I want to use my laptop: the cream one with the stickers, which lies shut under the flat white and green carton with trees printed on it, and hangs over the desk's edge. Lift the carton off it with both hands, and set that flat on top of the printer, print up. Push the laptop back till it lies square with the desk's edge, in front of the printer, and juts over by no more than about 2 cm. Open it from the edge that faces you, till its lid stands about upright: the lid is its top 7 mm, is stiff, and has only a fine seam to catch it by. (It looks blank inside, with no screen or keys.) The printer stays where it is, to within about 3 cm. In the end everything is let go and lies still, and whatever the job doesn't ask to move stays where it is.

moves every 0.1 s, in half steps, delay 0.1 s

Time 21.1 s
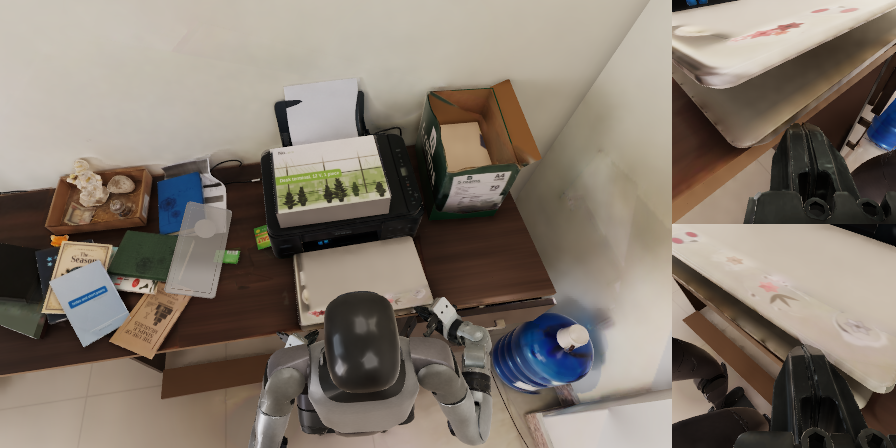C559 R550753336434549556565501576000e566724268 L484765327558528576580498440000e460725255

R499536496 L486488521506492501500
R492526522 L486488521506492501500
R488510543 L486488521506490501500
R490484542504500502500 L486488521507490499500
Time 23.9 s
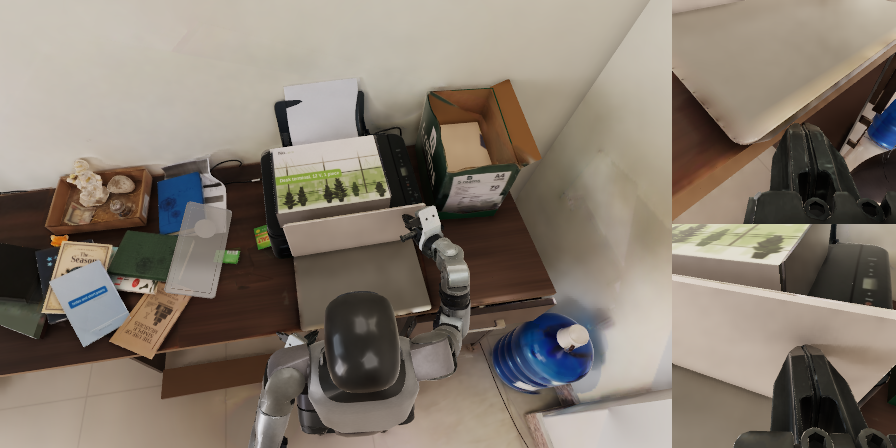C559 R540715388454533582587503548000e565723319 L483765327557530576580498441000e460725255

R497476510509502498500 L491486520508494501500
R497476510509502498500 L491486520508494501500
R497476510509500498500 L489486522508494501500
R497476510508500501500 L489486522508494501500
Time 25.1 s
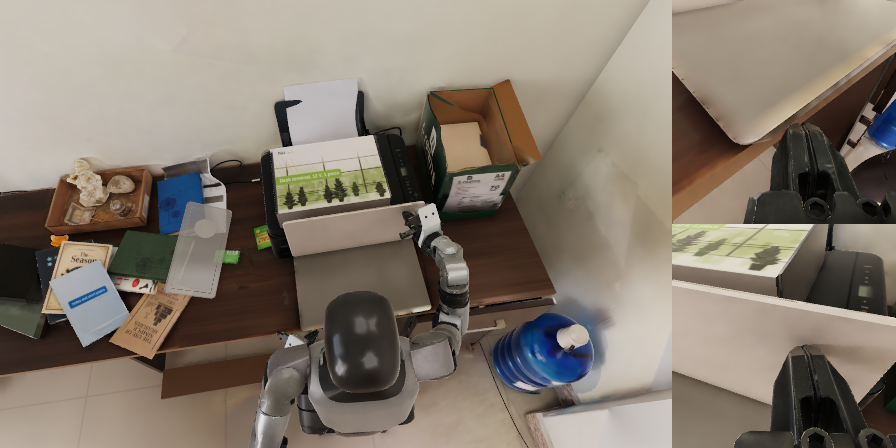C559 R540713389455531583588501548000e564722320 L483765327557530576580498441000e460725255

R498494501 L489486519508494501500
L491486520508494501500
L491486520508494501500
L489486519508494501500
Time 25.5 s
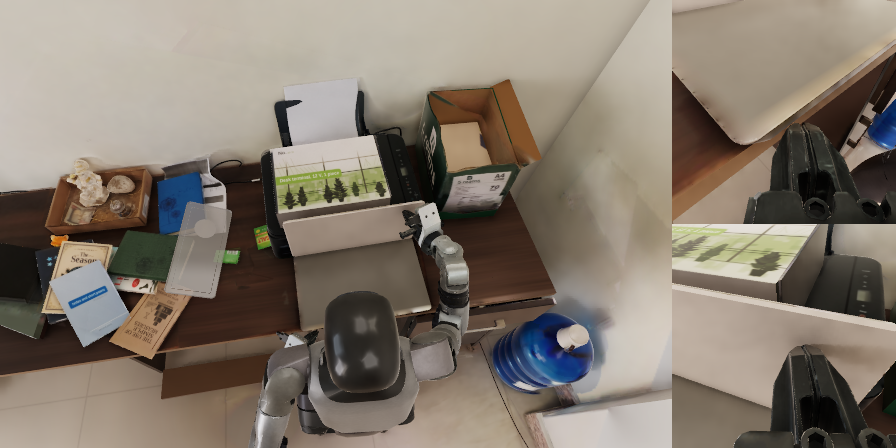C559 R540712389455530584588501548000e564723320 L483765327557530576580498441000e460724255

R504506479497500500500 L489486506506494501500
R508510458494500499500 L488486492504496499500
R522524428490500500514 L478472479500496503514
R534536411487498500512 L477464467493498503512
R545532415490498500528 L472454471487494506528
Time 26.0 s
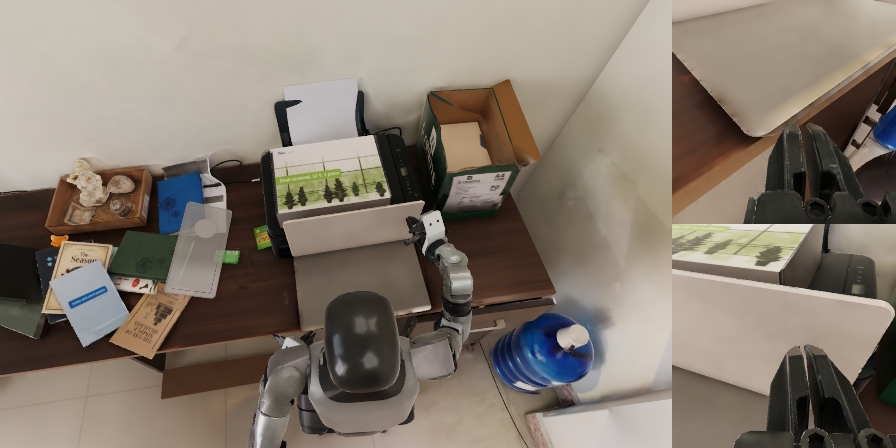C559 R544714380456531584589501546011e567725314 L480762323554532578582499443012e459720252

R551522426494498499520 L468446485488490507520
R553518438496498501530 L462440494489488509530
R555516444497498500521e537492412 L462440497487488510520
R554516446497498500530e531486411 L460440498486486508529
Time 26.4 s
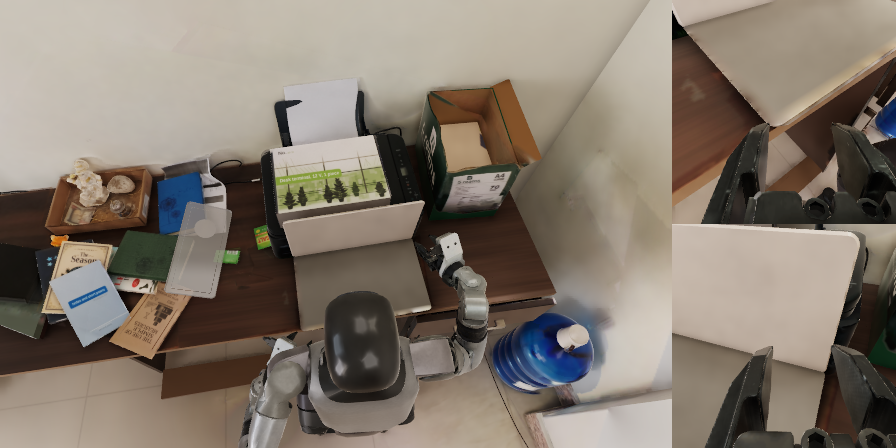C559 R554717368456533584589501546048e572726300 L474753320547541578586499449050e457709246

R554516446497498502521 L462440497486486508520
R547514453498500504523 L466448499488488507523
R544512459497500502514 L472456500491492507514
R528510475496500501507 L483474501495496504507
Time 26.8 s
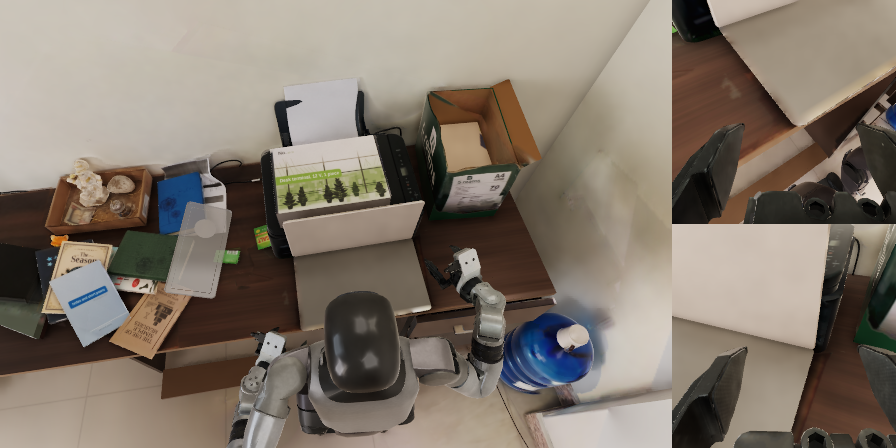C559 R561718361454531583588501548079e575725289 L467744319538549578590499456081e455700244

R517510486 L493488501
R508510491 L497496500
R507514492493502501500
R507514492493502501500
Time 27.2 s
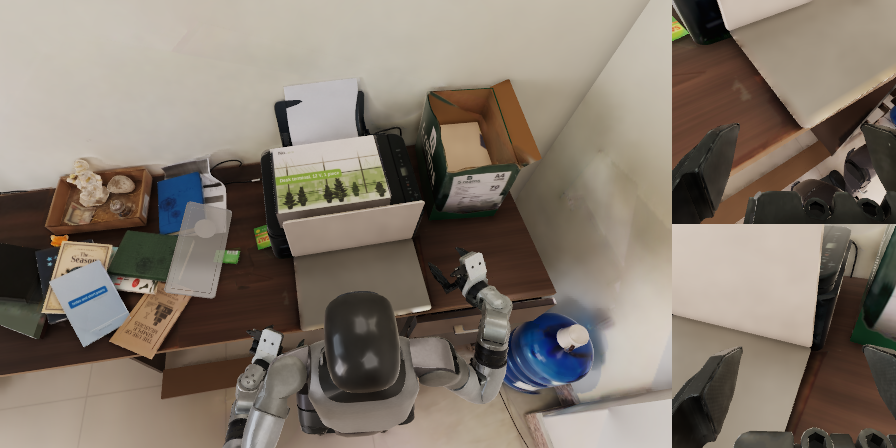C559 R563717360454530584588501548080e575724286 L466742320537550578590500457081e455698244

R507514492493502501500
R505512493493502501500
R502508496
R502506499
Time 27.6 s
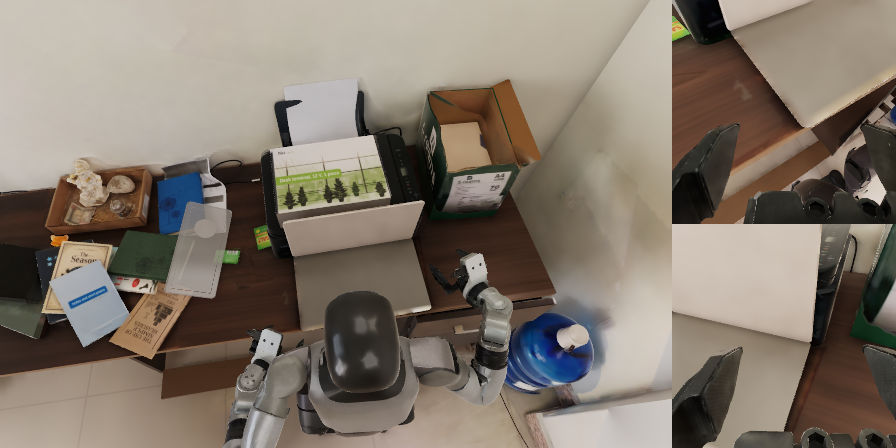C559 R563719359455533583588502547080e575724286 L466742319537550578590500457081e455697244

R502502499
hold
hold
hold
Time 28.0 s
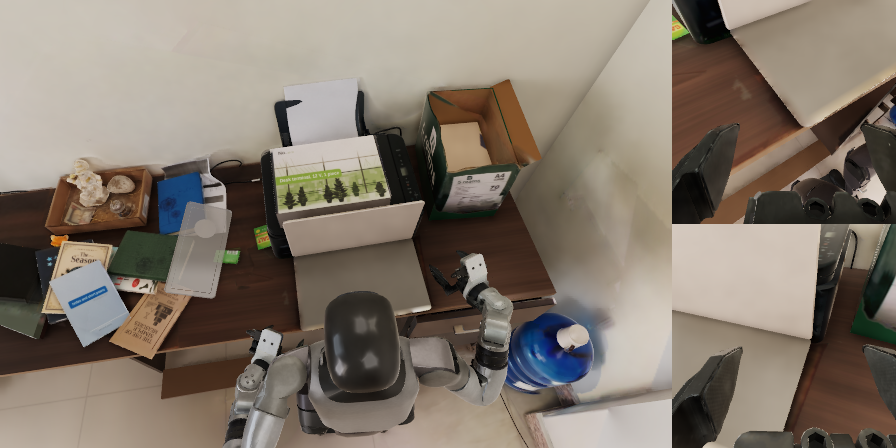C559 R564719359455533583588502547080e575724286 L466742319537550578590500457081e455697244

hold
hold
hold
hold
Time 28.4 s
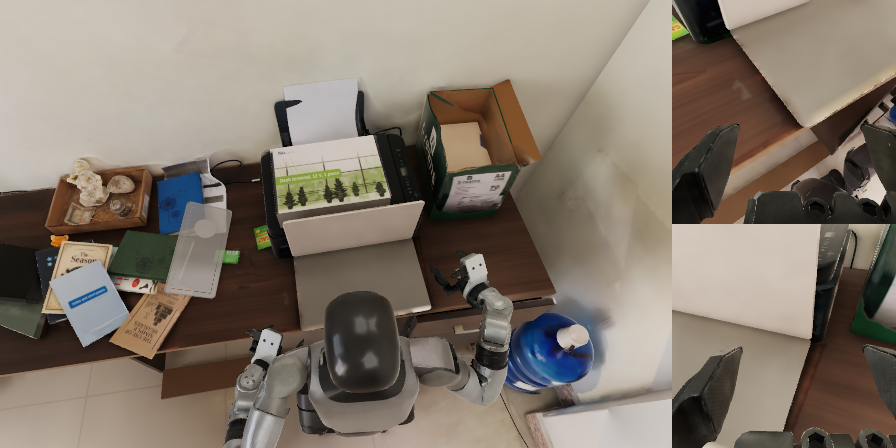C559 R564719359455533583588502547080e575724286 L466742319537550578590500457081e455697244

hold
hold
hold
hold
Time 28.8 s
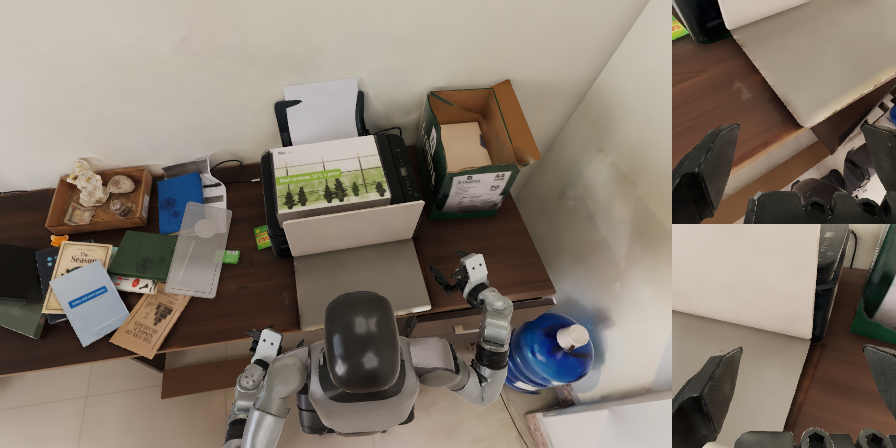C559 R564719359455533583588502547080e575724286 L466742319537550578590500457081e455697244

hold
hold
hold
hold
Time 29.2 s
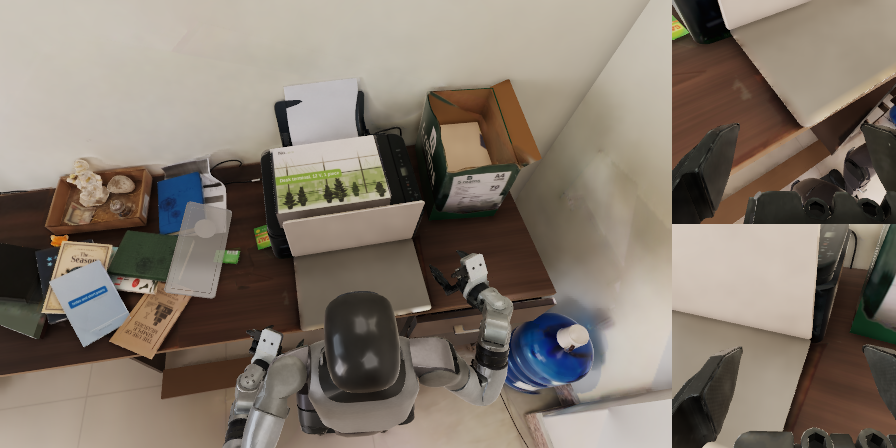C559 R564719359455533583588502547080e575724286 L466742319537550578590500457081e455697244

done
